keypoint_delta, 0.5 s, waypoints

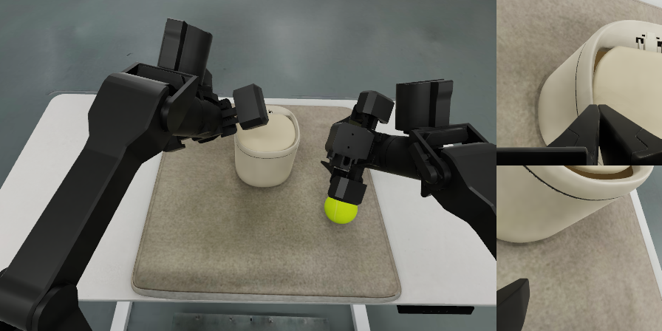R 173 420 327, -39 66 64, 28 -58 77, 70. L -30 387 345, 34 75 56, 91 -42 0, 0. Camera 576, 2 83 55, 100 -2 0

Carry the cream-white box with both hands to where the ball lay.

R495516520503497506482491496 L494508505480510499480509494
